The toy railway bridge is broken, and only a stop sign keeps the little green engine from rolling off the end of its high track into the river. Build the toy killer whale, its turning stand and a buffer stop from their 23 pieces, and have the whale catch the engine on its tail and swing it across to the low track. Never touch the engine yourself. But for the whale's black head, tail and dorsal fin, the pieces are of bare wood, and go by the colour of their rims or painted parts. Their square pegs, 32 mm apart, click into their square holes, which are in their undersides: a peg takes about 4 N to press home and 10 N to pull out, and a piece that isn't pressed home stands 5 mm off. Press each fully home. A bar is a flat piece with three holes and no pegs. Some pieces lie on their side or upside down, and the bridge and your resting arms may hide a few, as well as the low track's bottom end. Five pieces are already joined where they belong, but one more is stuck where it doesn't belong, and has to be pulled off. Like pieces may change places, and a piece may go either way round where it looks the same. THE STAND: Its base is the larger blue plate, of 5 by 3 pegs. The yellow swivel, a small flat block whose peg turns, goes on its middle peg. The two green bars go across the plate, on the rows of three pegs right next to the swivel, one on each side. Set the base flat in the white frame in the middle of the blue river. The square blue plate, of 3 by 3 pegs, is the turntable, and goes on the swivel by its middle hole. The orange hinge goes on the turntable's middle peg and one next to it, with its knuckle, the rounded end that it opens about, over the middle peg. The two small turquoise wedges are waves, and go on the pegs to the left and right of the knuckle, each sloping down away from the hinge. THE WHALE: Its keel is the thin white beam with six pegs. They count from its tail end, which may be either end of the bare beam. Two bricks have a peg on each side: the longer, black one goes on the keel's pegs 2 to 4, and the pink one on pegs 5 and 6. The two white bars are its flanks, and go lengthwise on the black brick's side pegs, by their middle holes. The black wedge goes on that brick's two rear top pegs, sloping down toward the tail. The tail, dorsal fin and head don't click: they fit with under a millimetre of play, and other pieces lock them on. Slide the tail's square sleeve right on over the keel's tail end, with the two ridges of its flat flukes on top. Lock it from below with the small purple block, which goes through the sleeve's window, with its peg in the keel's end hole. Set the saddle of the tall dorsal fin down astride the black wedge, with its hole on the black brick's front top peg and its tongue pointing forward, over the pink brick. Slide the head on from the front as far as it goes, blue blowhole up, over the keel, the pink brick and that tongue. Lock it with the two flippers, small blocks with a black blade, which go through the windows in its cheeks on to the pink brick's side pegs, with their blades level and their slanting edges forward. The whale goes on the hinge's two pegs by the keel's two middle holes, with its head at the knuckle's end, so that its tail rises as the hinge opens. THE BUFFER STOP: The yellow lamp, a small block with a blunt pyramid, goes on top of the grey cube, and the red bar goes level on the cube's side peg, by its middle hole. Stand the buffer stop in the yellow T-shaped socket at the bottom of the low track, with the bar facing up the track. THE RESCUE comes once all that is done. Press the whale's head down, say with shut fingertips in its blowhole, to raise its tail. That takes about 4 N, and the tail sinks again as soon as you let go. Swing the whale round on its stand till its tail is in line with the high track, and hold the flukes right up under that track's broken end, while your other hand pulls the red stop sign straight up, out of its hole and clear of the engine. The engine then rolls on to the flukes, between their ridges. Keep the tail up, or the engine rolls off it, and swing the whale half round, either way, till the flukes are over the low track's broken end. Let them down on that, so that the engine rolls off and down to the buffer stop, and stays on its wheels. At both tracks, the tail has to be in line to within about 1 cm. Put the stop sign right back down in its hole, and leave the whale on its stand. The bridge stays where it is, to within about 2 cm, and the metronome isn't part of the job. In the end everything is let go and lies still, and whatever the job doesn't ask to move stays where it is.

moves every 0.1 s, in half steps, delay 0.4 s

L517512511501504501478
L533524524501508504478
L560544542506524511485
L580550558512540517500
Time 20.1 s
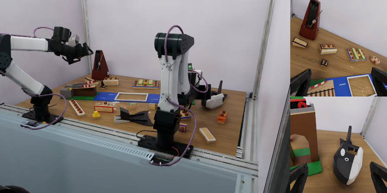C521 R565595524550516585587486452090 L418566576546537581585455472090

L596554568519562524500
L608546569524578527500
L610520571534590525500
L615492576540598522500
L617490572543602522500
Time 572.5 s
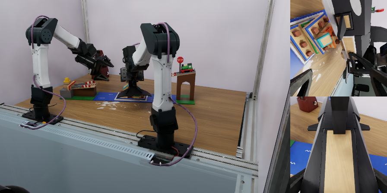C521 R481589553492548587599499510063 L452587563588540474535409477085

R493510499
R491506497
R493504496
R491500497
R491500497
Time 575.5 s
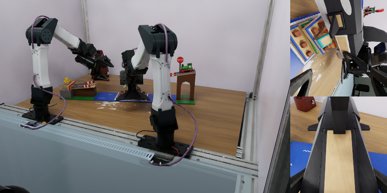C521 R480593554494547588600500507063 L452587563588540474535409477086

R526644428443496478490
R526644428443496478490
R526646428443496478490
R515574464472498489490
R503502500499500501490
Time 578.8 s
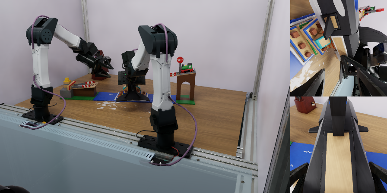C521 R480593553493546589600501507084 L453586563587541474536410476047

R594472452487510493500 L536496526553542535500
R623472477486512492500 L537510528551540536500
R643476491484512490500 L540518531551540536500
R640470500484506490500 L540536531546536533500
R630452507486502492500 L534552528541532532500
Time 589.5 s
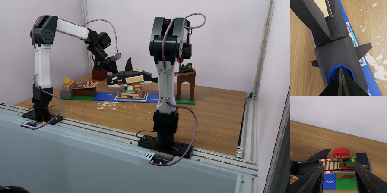C521 R542561550509549587600498490044 L461588566564577493462523410000

L499506499
L497508497503502500500
L497510497
L497510497
L497510497
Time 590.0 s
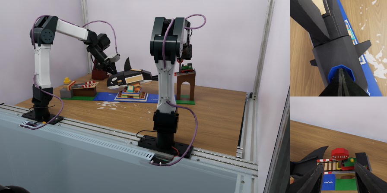C521 R542562551510549586599498489044 L459589566563577493462523410000

L497510497
L497510497
L497510497
L497510497
L497510497
L497510497
L497510497
L497510497
L497510497
L497510497
L497510497
R500504508 L497510497
R502508516 L497510497
R502512524 L497510497
R505516530 L497510497
R503516528 L497510497
R503512525 L497510497
R502506524 L497510497
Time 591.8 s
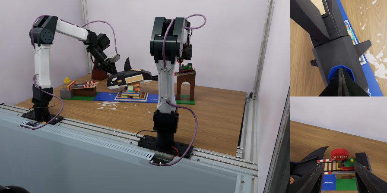C521 R543562551511549586599498489044 L459589566564577493461524411000

R500504525 L497510497
R499506524 L497510497
R497508523 L497510497
R497508517 L497510497
R497504514 L497510497
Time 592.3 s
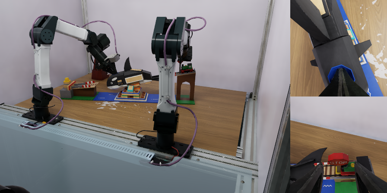C521 R544565555511550586599498489044 L459589566564577493461524411000

R497502511 L497510497
R496502510 L497510497
R496502510 L497510497
R497504509 L497510497
R496504507 L497510497
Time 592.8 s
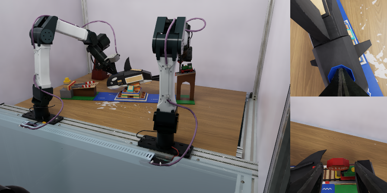C521 R544566557511550586599498489044 L459589566564577493461524411000

R499504504 L497510497
L497510497
L497510497
L497510497
L497510497
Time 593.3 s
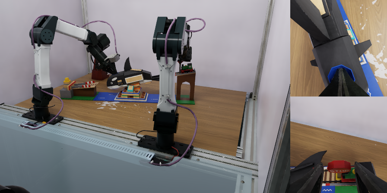C521 R544566558511549586599498489044 L459589566564577493461524411000

L497510497
R500500500501500499474 L497510497
R500500500501500499475 L497510497
R500500500500500500484 L497510497
R499502499500498500488 L497510497
R499500499500498500488 L497510497
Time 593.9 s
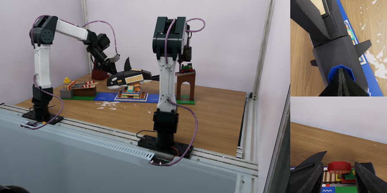C521 R544566558511549586599498489044 L459589566564577493461524411000

R499502499500498500488 L497510497
R499494499 L497510497
R499486499 L497510497
R500476500 L497510497
R500466500 L497510497
R501450499 L497510497
R500436497 L497510497
R500424497 L497510497
R499418496 L497510497
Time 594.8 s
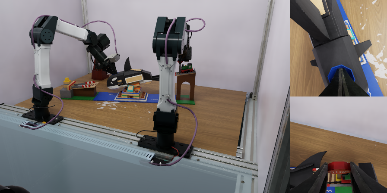C521 R544566558511550586599498489031 L459589566564577493461524411000

R498412493 L497510497
R497424489 L497510497
R497448486489500503490 L497510497
R497472486486500503490 L497510497
R497502486483500503490 L497510497
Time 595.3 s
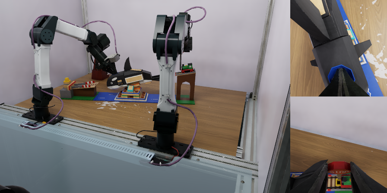C521 R544552560511546588599497489031 L459589566564577493461524411000

R497518486483500503490 L497510497
R498524487486500503490 L497510497
R497520489489500503490 L497510497
R498514490490500502490 L497510497
R498512493493500502490 L497510497
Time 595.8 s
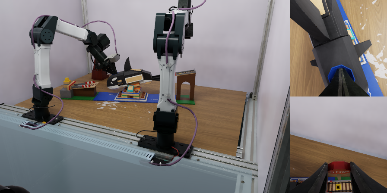C521 R544538560511543589599497489031 L459589566564577493461524411000

R498510493493500502490 L497510497
R499506496 L497510497
L497510497
L497510497
L497510497
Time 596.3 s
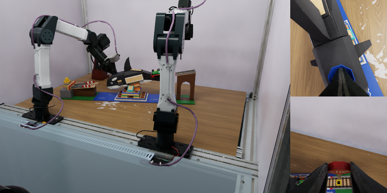C521 R544540559511547587599498489031 L459589566564577493461524411000

L497510497
L497510497
L497510497
L497510497
L497510497
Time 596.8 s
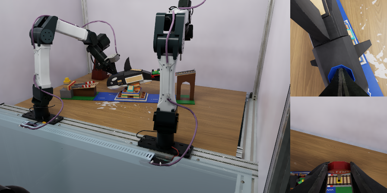C521 R544541558511549586599498489031 L459589566564577493461524411000

L497510497
L497510497
L497510497
L497510492500502503500
L497510486503504503500
L498510482506508503500
L497510477509510503500
L498508473511512506500
L500508469514514505500
L501506467516516507500
L502506466516518507500
L504504465514520508500
L504504462513520507500
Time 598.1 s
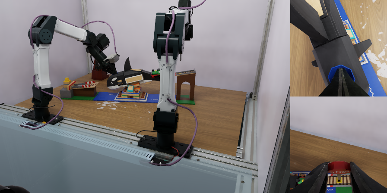C521 R543541558511549586599498489031 L459589566564576496459529413000

L504504456514522508500
L504504453517522508500
L505504455519522510500
L505504458519520510500
L505504463520520511500
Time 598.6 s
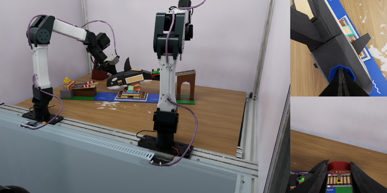C521 R543541558511549586599498489031 L459590565561579501453538420000

L504504470523518511500
L505504474524514512500
L507504476526512514500
L508504480524508515500
L508504486521504515500
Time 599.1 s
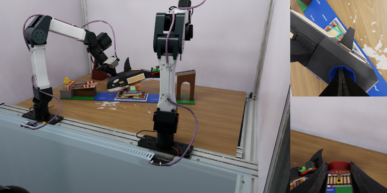C521 R543541558511549586599498489031 L460590558557582502442543431000

L513496493521494515500
L518490498521486512500
L523486497519476513500
L528480497516468510500
L535470501514458505500
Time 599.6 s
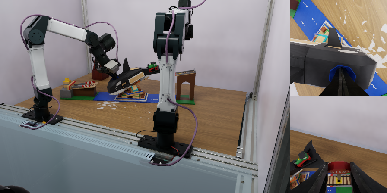C521 R544540558511549586599498489031 L461592551549587507431543441000

L540462505516450501500
L544460507516442496500
L547460506515436493500
L550458509518434490500
L550458512521434490500
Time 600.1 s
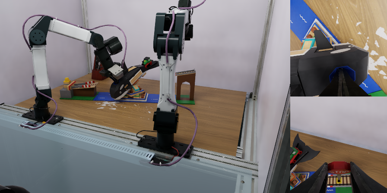C521 R544540558511549586599498489031 L463596545534593516430537439000

L548458516524438490500
L547458518527440490500
L545458519530448490500
L546458522532454490500
L544458526532464490500
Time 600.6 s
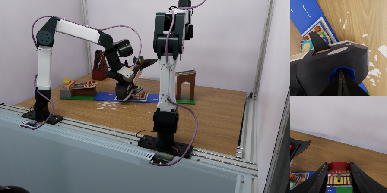C521 R544540558511549587599498489031 L471596541522593530446538425000

L543456531530470490500
L544456535527480490500
L544456538527488490500
L546456542525496491500
L546456545524502493500
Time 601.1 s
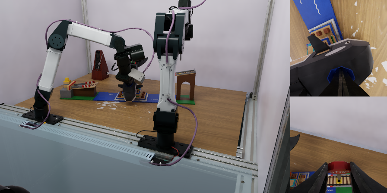C521 R544540558511549587599498489031 L479596539511588546461546421000

L543456548523510497500
L539458549523518503500
L536458555523522505500
L537458559523524505500
L538458565523524505500
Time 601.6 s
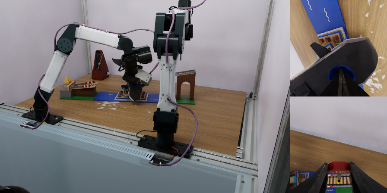C521 R544540558511549587599498489031 L487595540510585552460552424000

L536458569523524505500
L532460570521520504500
L528462572521514501500
L522464572520508500500
L518468570518504498500
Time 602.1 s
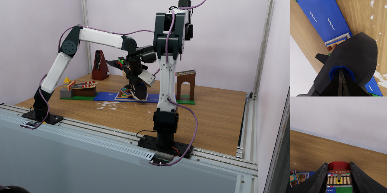C521 R544540558511549587599498489031 L493595543513583555443552436000

L509470568517498497500
L505470564516496496500
L501472562513492496500
L499474564513490496500
L501476562510488496500
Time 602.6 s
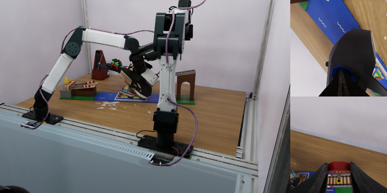C521 R544540558511549587599498489031 L498593548518580557434553447000

L499478558510488496500
L496480552508488497500
L494480547508488497500
L492482543506488497500
L492482543506488497500
